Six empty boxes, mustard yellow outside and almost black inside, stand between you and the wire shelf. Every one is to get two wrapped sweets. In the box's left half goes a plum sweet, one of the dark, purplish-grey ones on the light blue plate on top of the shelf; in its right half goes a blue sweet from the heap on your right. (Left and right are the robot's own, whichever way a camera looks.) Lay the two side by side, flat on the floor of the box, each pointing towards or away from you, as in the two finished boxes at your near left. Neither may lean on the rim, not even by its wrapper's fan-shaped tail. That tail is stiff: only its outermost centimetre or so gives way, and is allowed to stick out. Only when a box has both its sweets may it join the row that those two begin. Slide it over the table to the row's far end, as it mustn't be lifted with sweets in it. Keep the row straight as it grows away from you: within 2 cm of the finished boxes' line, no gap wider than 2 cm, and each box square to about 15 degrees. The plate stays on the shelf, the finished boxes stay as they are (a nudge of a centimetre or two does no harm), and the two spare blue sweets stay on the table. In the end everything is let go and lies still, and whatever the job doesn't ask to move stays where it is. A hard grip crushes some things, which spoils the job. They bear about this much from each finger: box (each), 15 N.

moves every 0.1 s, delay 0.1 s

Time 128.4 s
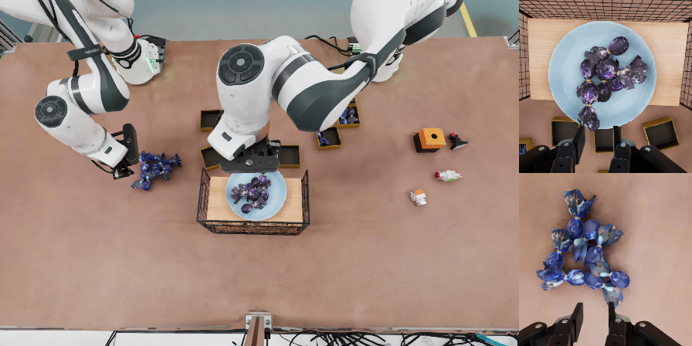C570 R386706329500600500528500404031e367570422 L495665317500600499400500498035e584605395

R527501521500504500500 L519512506500511500500
R529503525500505500500 L518517509500512500500
R531504528499505500500 L516521510500512500500
R529508528498505500500 L511515511500509500500
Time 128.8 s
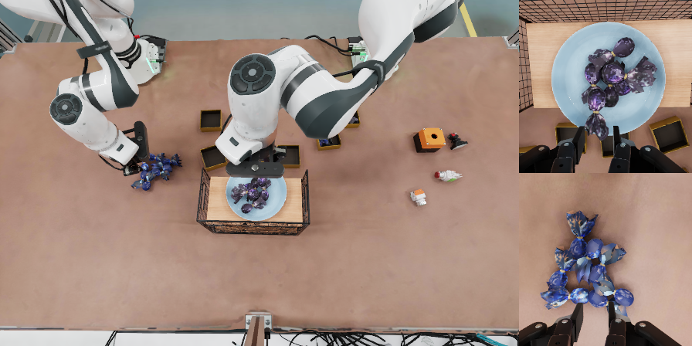C570 R394707333500600502525502403031e368570422 L499669316500600500400500505035e588602394

R525510525498505500500 L508508511500507500500
R520511522497505500500 L506501510500505500500
R515510518497504500500 L505497508500504500500
R511508513497503500500 L504496507500503501500
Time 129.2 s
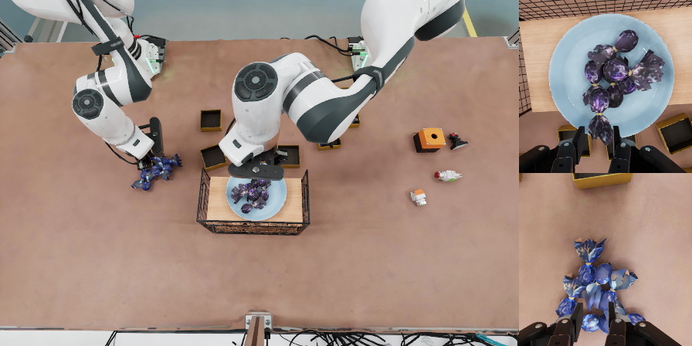C570 R402711339500600503521502402031e370570423 L500673317501600500400501509035e591601393

R508508510497503501500 L504496507500503501500
R507507508498502501500 L504498508
R506508507498502501500 L504502509
R506509506 L502505509
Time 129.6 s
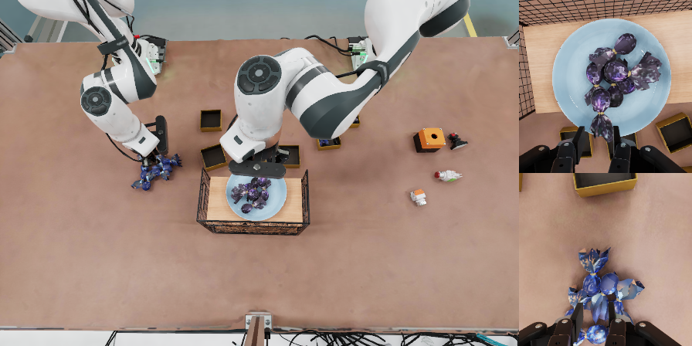C570 R405713342501600502519502402031e371570423 L501671316500600498401500511035e592599394

R506511505 L500507508
R506512505 L498506504
R505511504 L498503501
R503509503 L498500499
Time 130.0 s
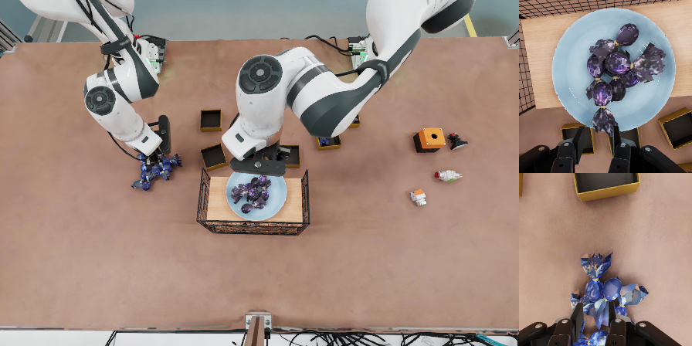C570 R406714343501600503517502402031e371570422 L502672319500600500401500512035e593597395

R502507502 L498499498
R501506501497500501500 L498499498
R501505501497500501500 L498499498
R501505501497500501500 L498499498
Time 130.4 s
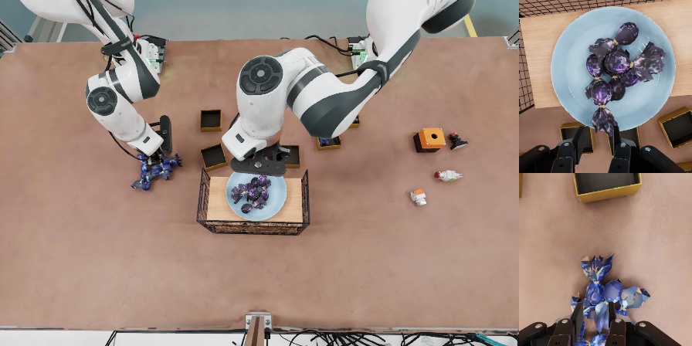C570 R407715343501600502517502402031e371570422 L501672319500600500401500512035e593597395

R500505502 L498499498
R500503501 L498499498
R498502500 L499499498
R498500498
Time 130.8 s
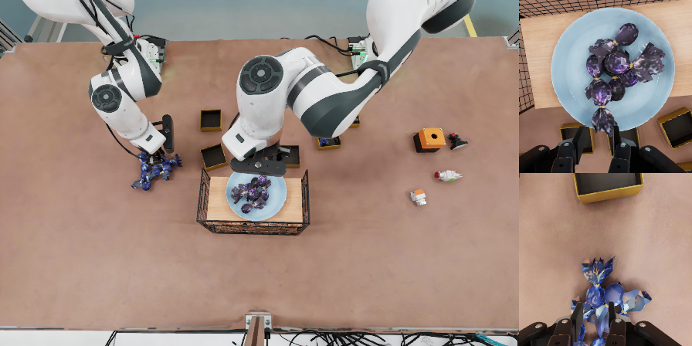C570 R408716344500600500517500402031e372570422 L501672319500600500401500512035e593597395

R498499498
hold
L499502500
L499502500
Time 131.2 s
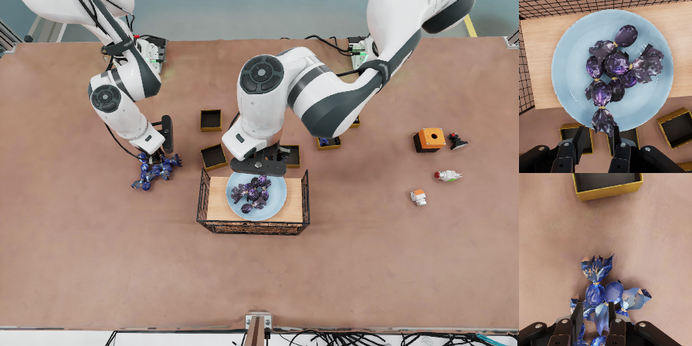C570 R407716344500600500517500401031e372570422 L501672318499600500401499512035e593597395

L499502500
R506504500 L499502500
R512509501
R518514502
R522519503
R520521501501501500500 L500509497
R516522499 L500519494
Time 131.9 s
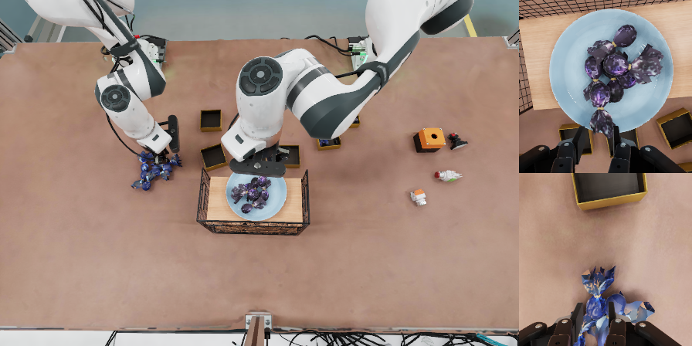C570 R411719345500600499518499402031e373571420 L501672318499600500401499512035e593598394

R510521497 L499527493
R505520496 L497531493
R502519496 L496530493
R501519496 L497528494
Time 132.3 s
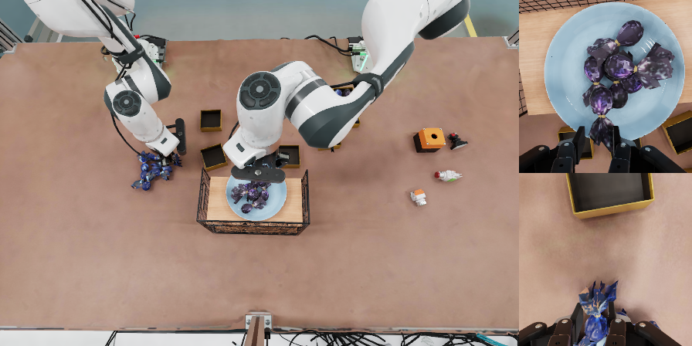C570 R414725346499600500517500401031e375574415 L501679317500600502401500512035e592601393

R502518496 L498524495
R502517496 L499521496497500500500
R502512497 L501514497497500500500
R502508497 L502508498496501499500
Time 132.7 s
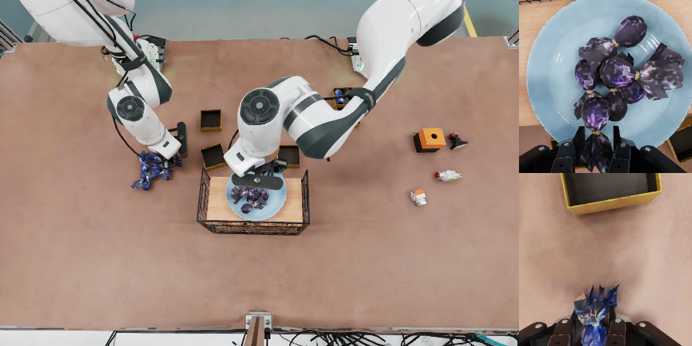C570 R414730346499600500517500401031e375576411 L500687316499600503401499511035e591604391

R502503497 L502503499496501499500
R502501496 L503501499496501499500
R502500497 L503501498496500499500
R501500497 L504501498496500499500
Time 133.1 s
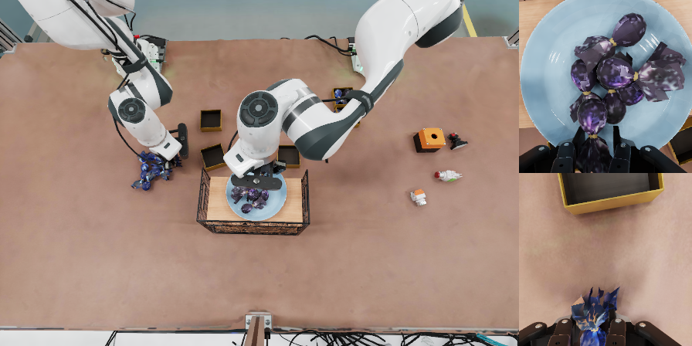C570 R414731345500600500517500401031e375577410 L499688317499600503401499511035e591604391

R501501498 L505501498497500499500
L506500500497500498500
R500501499500501500470 L507498501498500498465
R500501500500501500470 L506497501499499499465
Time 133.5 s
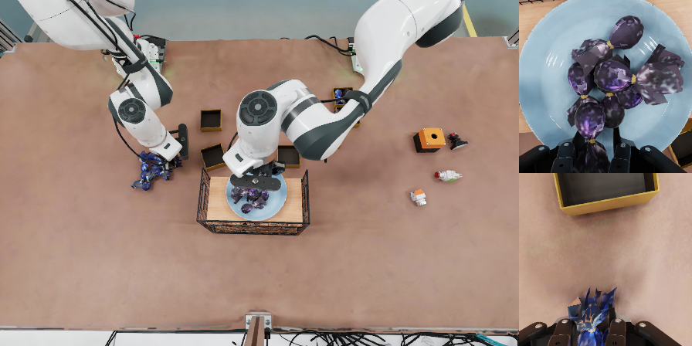C570 R415731345500600500517500401030e375577409 L499689316499600501401499513035e591604391

R499500500500500500471 L505497501499499500466
R500500500500500500483 L503498500500499500481
R500500501500500500483 L501500500500499500485
R500500501500500500483 L498501500501500500485
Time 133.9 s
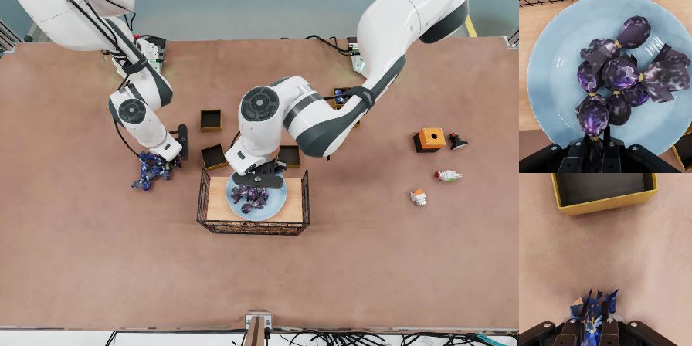C570 R415731345500600500516500401018e375578409 L501688316500600499401500512015e592602392

L497501501501500500485
L497501501
L497501501
L497501501
L497501501
R499494500 L497495500
R499488500 L497489500
R499476500 L498477500
R499464501 L498466499
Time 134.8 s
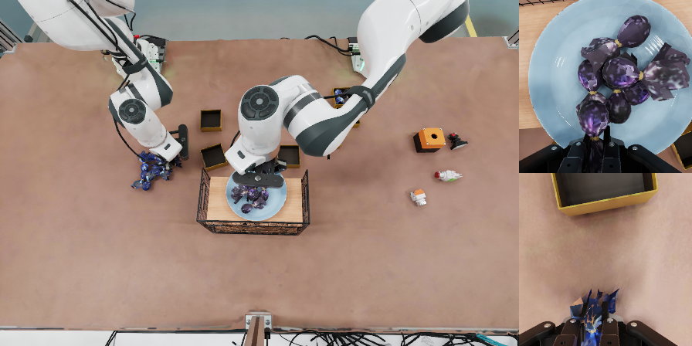C570 R415731345500600500516500401018e375577410 L501687316500600499401500512015e592602392

R499453502 L499459499
R498446504 L499454500
R497449506 L499459501
R496456507 L499466502
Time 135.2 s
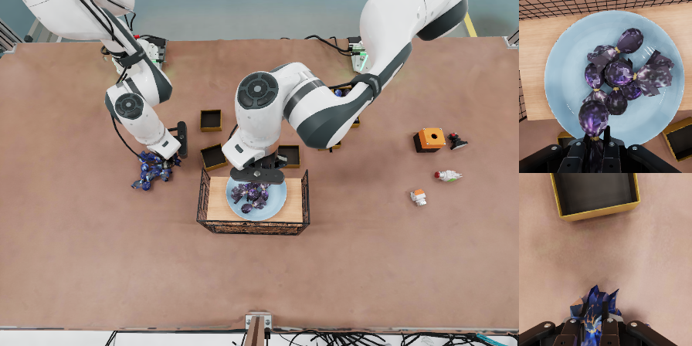C570 R416723343499600499515499401018e375574414 L501677316501600499401501511015e591601393

R496470509 L498478503
R496482510 L498488503502502502490
R496489511502499498490 L498494503503502502490
R497492511503499498490 L499496503503502502490
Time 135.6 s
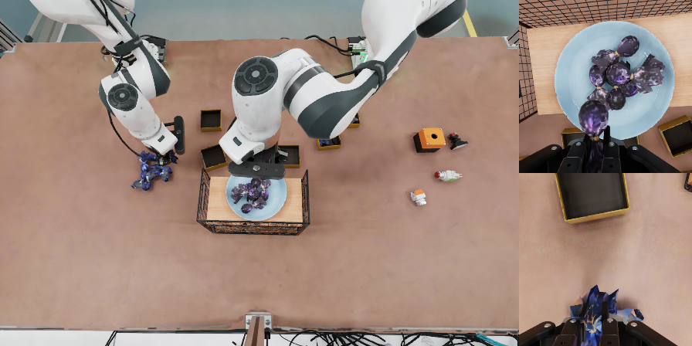C570 R416715342498600498515498401018e374571420 L501671315501600497401502510015e591600394

R497492510502499498490 L499496503503502502490
R498492510502499498490 L499496503503502502490
R497491508 L499496503502502501490
R497492506 L500497501
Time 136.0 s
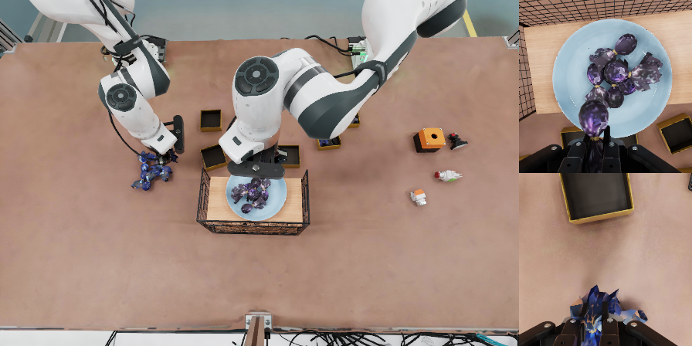C570 R415715344499600500515500401018e374571421 L500671316500600499401501511015e591600394

R498494504
R499497502
hold
R501502500
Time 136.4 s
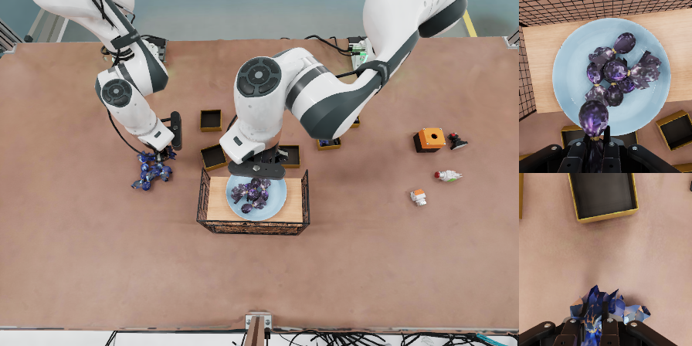C570 R414713345499600500516500401018e373570424 L501670316500600500401500512015e591600394

R502502499
R502502498
R502502498
R502502498
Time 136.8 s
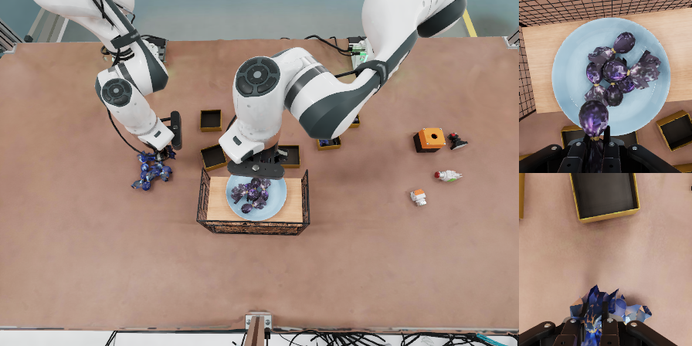C570 R414713345499600500516500401018e373569424 L500670316500600500401500512015e590600394

R502502498
R502502498
R502502498
R502502498 L508500507501499500490
R502502498 L516500513
R502502498 L528500522501498500490
R502502498 L538501529
R502502498 L541501532500497500490
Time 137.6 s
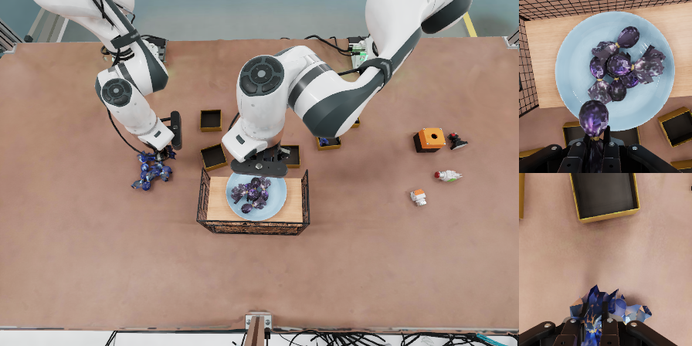C570 R414713345499600500516500401018e373569424 L503670318500600501401500512015e593597396

R502502498 L544502537
R501502498 L545503539499497500490
R501501499 L540504537
L538505535499498500490
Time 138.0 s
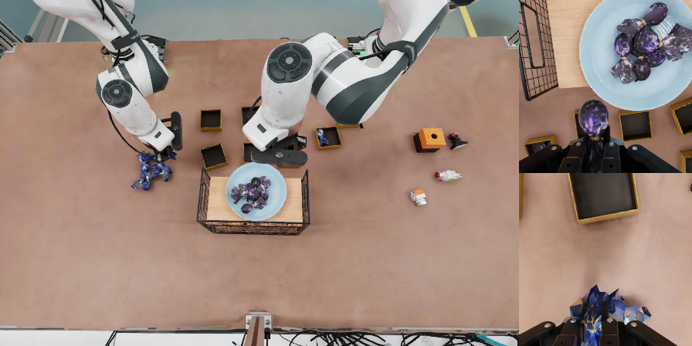C570 R415713345500600500516500401018e373570423 L513669326500600503400499509015e602585402

L536505533
L536506533499498500490
L538507534
L540511535498498500490
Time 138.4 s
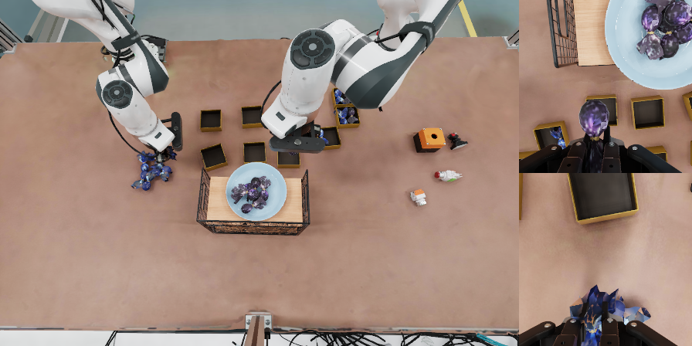C570 R415714345500600500516500401018e373570423 L523669334500600505400500506015e609577411

L543514536
L543516536498499500490
L543521535498499500490
L542524533497498499490
